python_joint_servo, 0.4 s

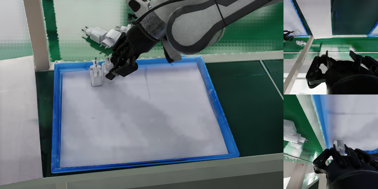R joints -40 57 57 -131 -44 168 -47, 474 -53 44, 0 59 -81, -100 2 1, 39. L joints 1 -64 7 -161 3 127 5, 352 435 404, 50 0 -87, 1 100 0, 88. Camera -241 30 706, 67 -17 -72, -16 -98 8
right.servo_j([-0.699, 0.995, 0.999, -2.278, -0.762, 2.930, -0.815])
right.gripper.move(0.039)
left.servo_j([0.026, -1.112, 0.127, -2.803, 0.051, 2.217, 0.086])
left.gripper.move(0.088)

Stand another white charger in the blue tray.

right.servo_j([-0.678, 0.987, 0.982, -2.278, -0.768, 2.944, -0.807])
right.gripper.move(0.000)
